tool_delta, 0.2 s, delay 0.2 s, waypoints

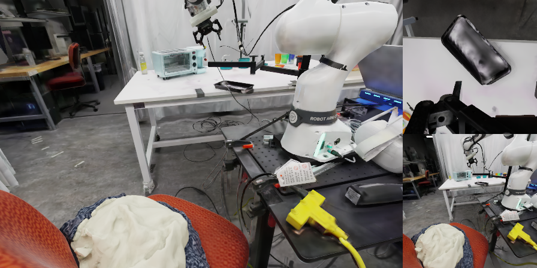R 57 89 1170, 39 89 23, -91 41 -2, 88. Camera 408, -2 48 88, 100 5 0

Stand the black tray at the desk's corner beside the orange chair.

R491486505500502506500
